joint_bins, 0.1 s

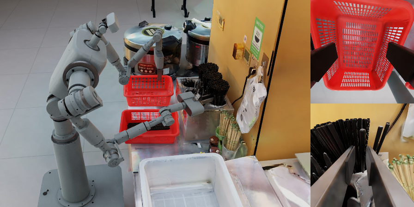R joints 149 -101 -101 -78 16 19 -7, 689 -30 277, 93 35 -4, 34 -91 -23, 18. L joints -151 -89 101 -114 -10 140 -17, 456 412 197, 0 -1 -100, 0 -100 1, 88. Camera 168 -1551 1320, 11 82 -56, 99 -13 0

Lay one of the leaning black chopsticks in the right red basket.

128 127 128 129 128 126 125 0 128 128 128 128 128 128 128 254
